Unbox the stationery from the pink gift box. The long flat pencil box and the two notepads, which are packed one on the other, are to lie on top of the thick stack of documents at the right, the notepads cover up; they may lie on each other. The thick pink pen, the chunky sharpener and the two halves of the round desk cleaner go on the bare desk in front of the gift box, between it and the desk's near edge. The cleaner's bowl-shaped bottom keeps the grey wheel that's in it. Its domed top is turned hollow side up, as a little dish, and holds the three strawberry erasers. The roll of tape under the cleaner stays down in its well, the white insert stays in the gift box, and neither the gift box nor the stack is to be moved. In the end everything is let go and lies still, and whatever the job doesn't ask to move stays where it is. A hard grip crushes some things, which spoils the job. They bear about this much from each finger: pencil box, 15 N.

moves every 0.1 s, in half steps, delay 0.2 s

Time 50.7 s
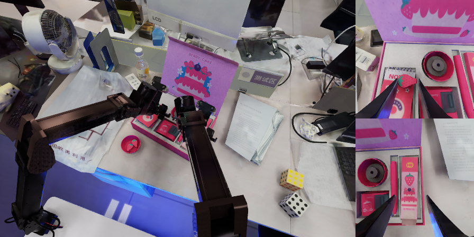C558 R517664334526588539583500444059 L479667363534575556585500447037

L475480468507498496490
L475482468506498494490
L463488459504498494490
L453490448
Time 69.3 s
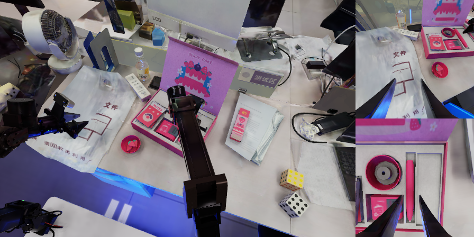C558 R508669343520593532586499449031 L409649338547564561579500439047

R500514506
R499512504
R501516504
R501518504
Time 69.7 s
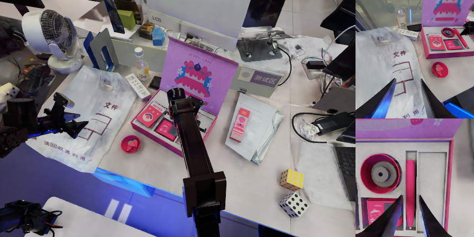C558 R508673344519593532586500449031 L409649338547564561579500439047

R501516504
R501510504
R501506502
hold
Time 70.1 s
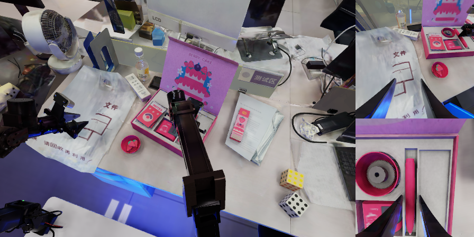C558 R508675344519593532586500449031 L409649338547564561579500439047

hold
hold
hold
R501500502500500500478
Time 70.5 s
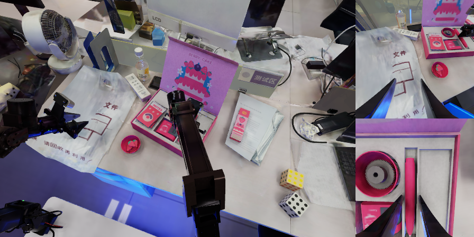C558 R508676344519593532586500449031 L409649338547564561579500439047

R501498502500500500478
R502500499500500500488
R502500499500500500492
R502500499500500500492
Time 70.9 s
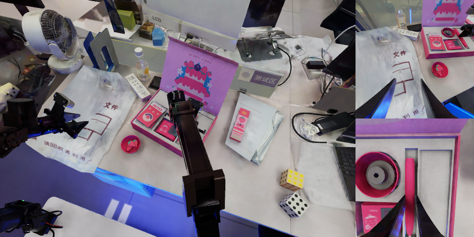C558 R508676344519593532586500449018 L409649338547564561579500439047

R500500500500500500492
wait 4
R502466499
R501432497
R486426490500492500490
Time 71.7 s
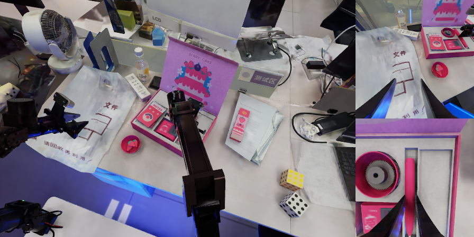C558 R508675344519593532586500449018 L409649338547564561579500439047

R471446476497482499490
R450476464496468499490
R435486463500458500490
R428496467503454501490
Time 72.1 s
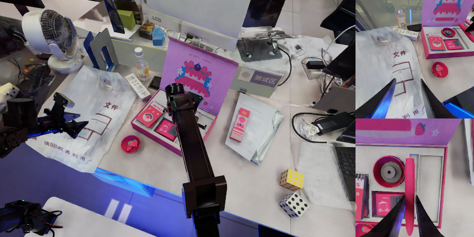C558 R505665342518593533588499453018 L409649338547564561579500439047

R427498470503454501490
R429496469503454503490
R429496469503454503490
R429496469505454503490
